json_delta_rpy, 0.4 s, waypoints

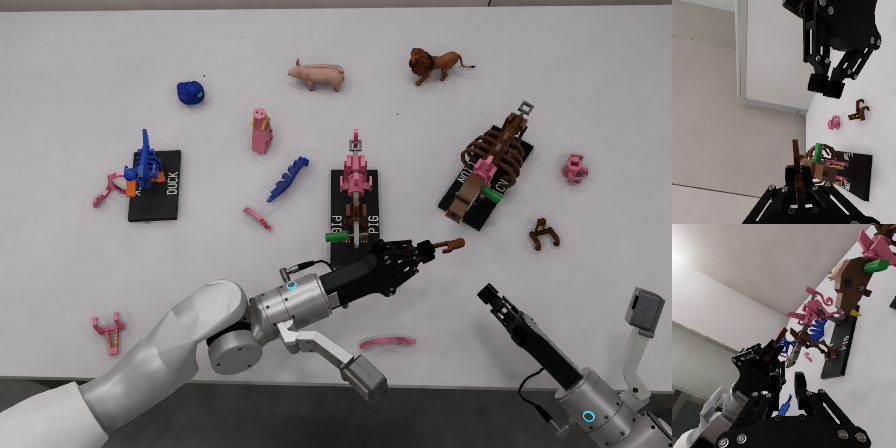R 376 -192 132, 75 65 9, 38 -32 -87, 15. L 430 -119 146, 37 -93 2, -24 -11 -96, 6. Camera 156 -5 848, 41 0 -91, -3 -100 -1

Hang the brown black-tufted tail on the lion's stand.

{"right": {"position": {"x": 17.5, "y": 50.8, "z": 35.1}, "rotation": {"roll": 16.4, "pitch": 11.7, "yaw": -7.5}}, "left": {"position": {"x": 8.5, "y": 44.2, "z": 22.9}, "rotation": {"roll": 2.7, "pitch": -21.2, "yaw": -3.9}, "grip": 0.00}}
